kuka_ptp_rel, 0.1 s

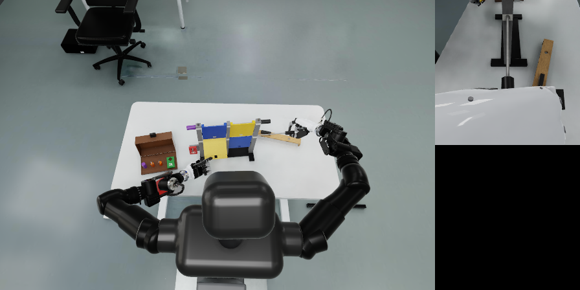R joints 88 -47 -29 50 -41 20 19, 521 -306 181, -9 75 -65, 99 12 0, 17, tips -54 118 196, -56 174 188, -64 128 153, -84 130 144, -104 131 134. L joints -38 41 -15 -104 -20 19 -6, 395 75 140, 60 -73 32, 51 5 -86, 2, tips 38 135 189, 46 172 196, 56 130 159, 76 134 150, 96 137 141. Camera -93 30 1190, 47 2 -88, 3 -100 -1

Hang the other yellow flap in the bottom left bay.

R: PTP_REL {A1 0.39, A2 -0.12, A3 0.12, A4 1.40, A5 0.28, A6 -0.62, A7 -1.21}
R: GRIP(0.0)
L: PTP_REL {A1 -0.03, A2 0.05, A3 -0.02, A4 0.09, A5 -0.02, A6 -0.11, A7 0.07}
L: GRIP(0.0)
